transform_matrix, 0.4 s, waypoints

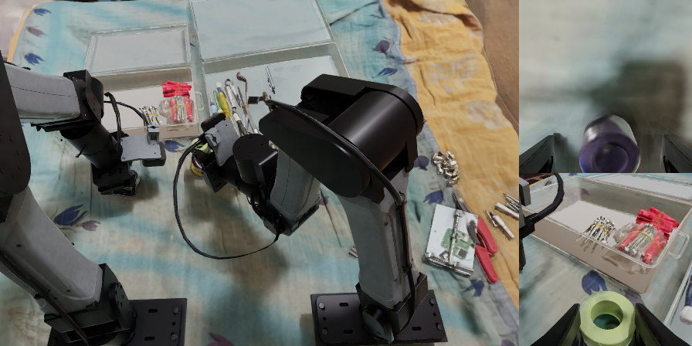R 322 89 79, 68 68 -27, 70 -71 -2, 34. L 288 248 26, 6 -9 -99, -96 -26 -4, 67. Camera -61 -4 638, 50 -3 -87, -3 -100 2
right matrix: 0.207 0.700 0.684 0.322 0.172 -0.714 0.679 0.089 0.963 -0.022 -0.268 0.079; gripper: 0.034
left matrix: 0.259 -0.964 0.060 0.288 -0.961 -0.263 -0.086 0.248 0.099 -0.035 -0.994 0.026; gripper: 0.067

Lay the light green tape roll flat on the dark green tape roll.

right matrix: 0.204 0.700 0.684 0.323 0.174 -0.714 0.678 0.087 0.963 -0.019 -0.268 0.078; gripper: 0.000
left matrix: 0.258 -0.964 0.062 0.288 -0.961 -0.263 -0.085 0.247 0.098 -0.037 -0.994 0.026
